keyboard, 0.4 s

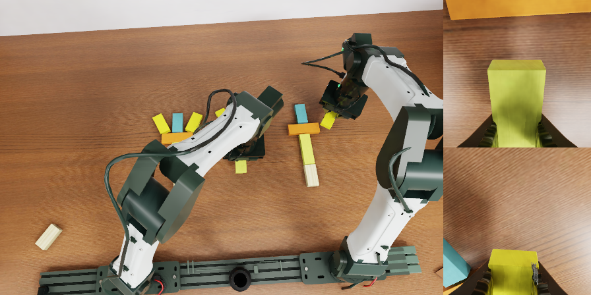R 300 737 364, 0 100 3, 88 1 -48, 29. L 40 745 239, -3 100 -4, 100 3 2, 28. Camera 787, -1 94 33, 100 1 0

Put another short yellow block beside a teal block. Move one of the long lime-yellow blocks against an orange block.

R> a14 f20 w23 k1 q4 j1 x29 L> a6 f30 w3 k1 q1 x28
